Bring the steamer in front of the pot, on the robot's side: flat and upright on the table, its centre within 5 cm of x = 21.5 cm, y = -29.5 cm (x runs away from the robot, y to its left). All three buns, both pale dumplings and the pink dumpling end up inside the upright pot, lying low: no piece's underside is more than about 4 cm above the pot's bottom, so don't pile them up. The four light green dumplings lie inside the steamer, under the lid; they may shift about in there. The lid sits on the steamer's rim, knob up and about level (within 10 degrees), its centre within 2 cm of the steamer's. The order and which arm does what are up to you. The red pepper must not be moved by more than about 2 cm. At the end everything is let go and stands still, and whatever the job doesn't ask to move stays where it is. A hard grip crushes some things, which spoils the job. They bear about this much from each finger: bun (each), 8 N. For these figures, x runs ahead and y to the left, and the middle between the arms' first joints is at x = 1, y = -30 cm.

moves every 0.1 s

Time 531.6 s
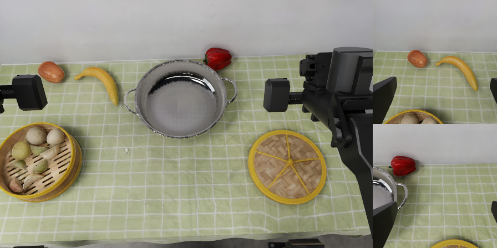C565 R559631334499565576600499502086 L409621333496560580600501503087

L502510494495502501460
L504520488489504502460
L507532481482507503460
L509538478479509503482
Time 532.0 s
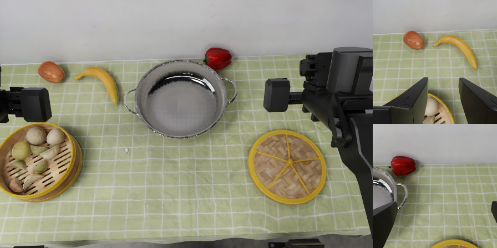C565 R559631334499565576600499502086 L411630327500572569600504496030

L510543475476510504500
L510545473475510504500
L510545473475510504500
L509544473475510504500
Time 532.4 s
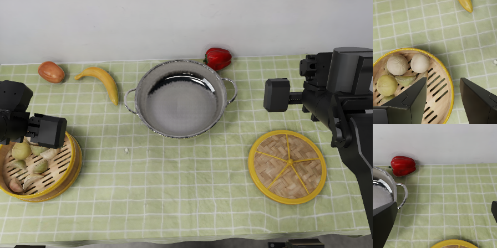C565 R559631334499565576600499502086 L416648317503592540598505480030

L508545475475510504500
L507546477475510504500
L505542484478509504500
L503536490482508503500
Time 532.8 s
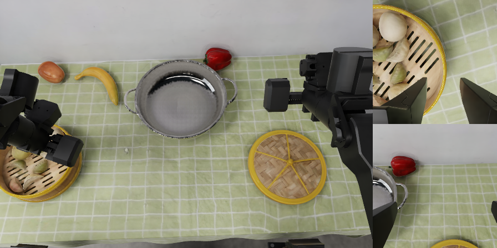C565 R559631334499565576600499502086 L418665309502600509594501466030

L501528495489505502500
L500522497494502501500
L500512499
L500504500
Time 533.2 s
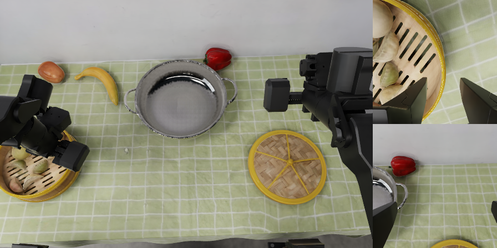C565 R559631334499565576600499502086 L419672307501600500593499463030

hold
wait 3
L498511493
L498522487500501500500
L497534484499502501500
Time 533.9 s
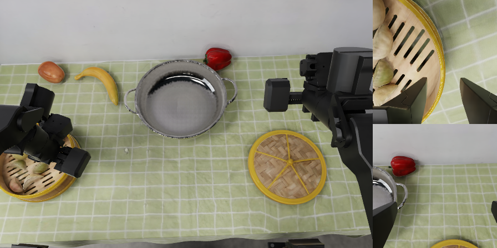C565 R559631334499565576600499502086 L418678304501600500593499463030

L497539486
L498534492
L500527498
L500519500
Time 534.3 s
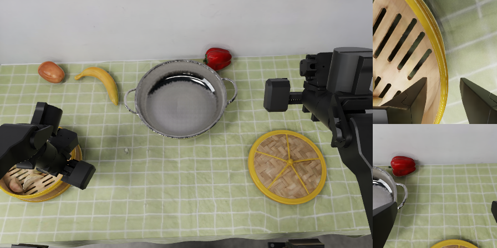C565 R559631334499565576600499502086 L418691301500600500592500462030

L500514500
L500507500500500500470
L500502500500500500470
L500500500500500500485
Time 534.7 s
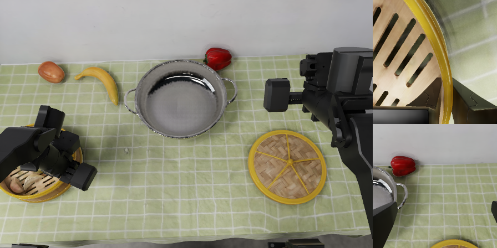C565 R559631334499565576600499502086 L417693301500600500592500461005

hold
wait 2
L500495500501500502496
L499490500502500505496
L500487501503500506496
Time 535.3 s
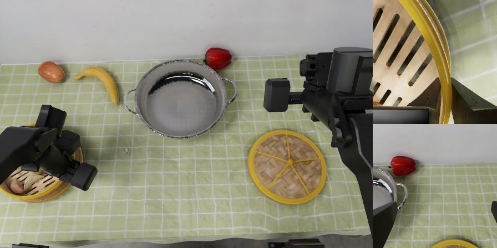C565 R559631334499565576600499502086 L418691301497600501592504461005

L500487501503500507496
L500492502503501504496
L499496502
hold
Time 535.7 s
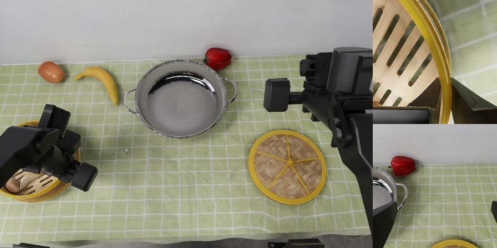C565 R559631334499565576600499502086 L417689301492600503592509461005

hold
hold
L510493496
L519487491
L533491485500502500496
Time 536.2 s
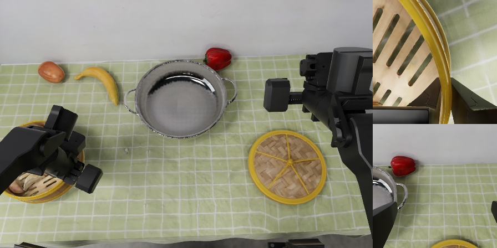C565 R559631334499565576600499502086 L423686299492600504591509460005

L542497482
L548500481500503500496
L549500481
L550499483500503500496
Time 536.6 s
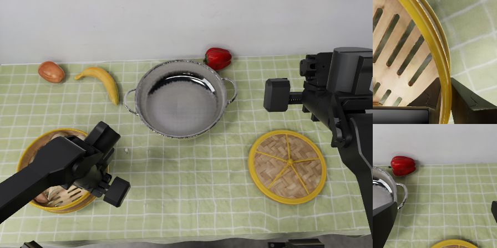C565 R559631334499565576600499502086 L442686291492600504590509457005

L551499483500503500496
L550500484500503500496
L551500486
L552499487500503500496
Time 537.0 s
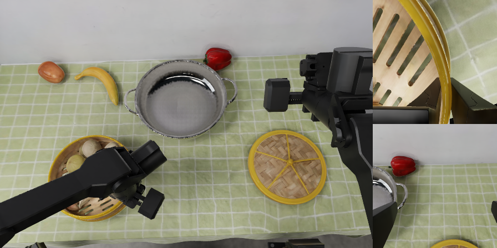C565 R559631334499565576600499502086 L463686285492600504588509454005

L552499489
L552499490500503500496
L552500491500503500496
L553499492500503500496
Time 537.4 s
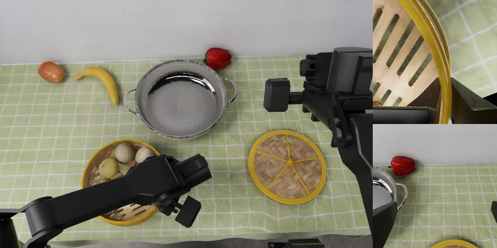C565 R559631334499565576600499502086 L484686282492600505586509450005

L552499493500502500496
L551499495500502500496
L549500496500503500496
L538507497
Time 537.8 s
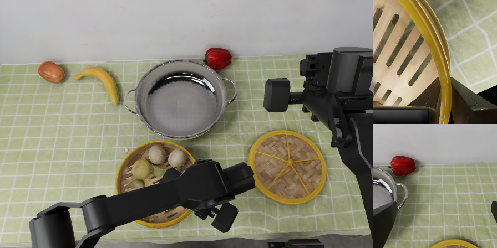C565 R559631334499565576600499502086 L504686279493600505584509447005

L528513498
L514514499
L506511500
L501510501499501500496
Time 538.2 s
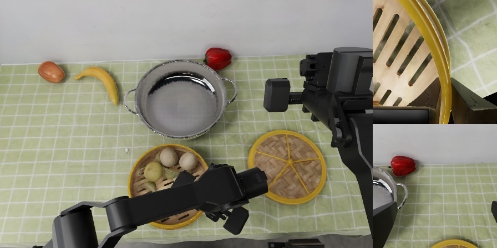C565 R559631334499565576600499502086 L509691279492600505584509446005

L500512500
L500507499500500500523
L500502500500500500523
L500500500500500500520
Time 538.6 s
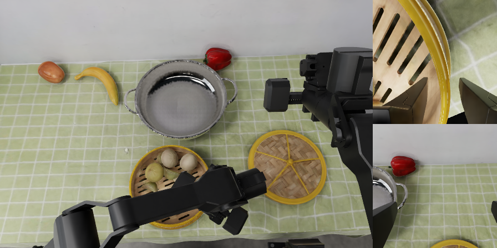C565 R559631334499565576600499502086 L509693279492600504584509446029

hold
hold
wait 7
L501490500
L501479499
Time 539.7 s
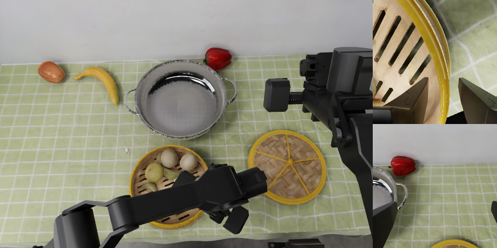C565 R559631334499565576600499502086 L510691279492600504584509446028

L501465498500504499500
L501457498499508498500
L484466500498515498513
L467477501497521497513
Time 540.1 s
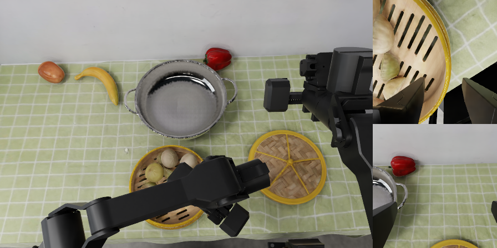C565 R559631334499565576600499502086 L506677279495600503575506434039

L457493504497520497506
L455501505498518498500
L462503504499514498500
L470502503499511498500
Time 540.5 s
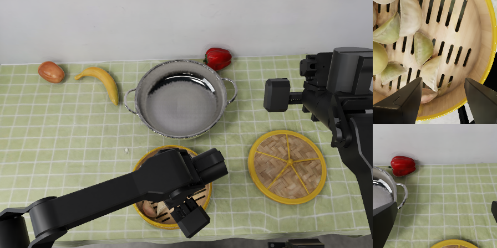C565 R559631334499565576600499502086 L489676280498600501558502418039

L477502502499508499500
L480503502498507499500
L489501502499504499500
L497500500
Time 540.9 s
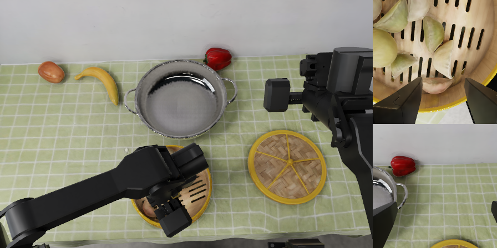C565 R559631334499565576600499502086 L483677281500600499551499414039

hold
hold
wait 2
L500510500
L500520499500499500500
